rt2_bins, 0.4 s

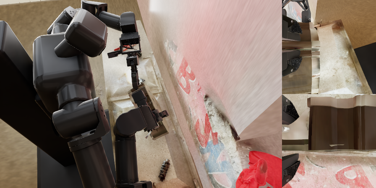R 312 -133 189, 37 34 -86, 92 0 40, 60. L 262 54 245, -10 -69 -72, 31 66 -68, 21. Camera 96 -525 1048, 18 54 -82, 95 -32 0

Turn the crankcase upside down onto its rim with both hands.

0 114 129 120 130 70 125 195 104 130 108 129 70 125 255
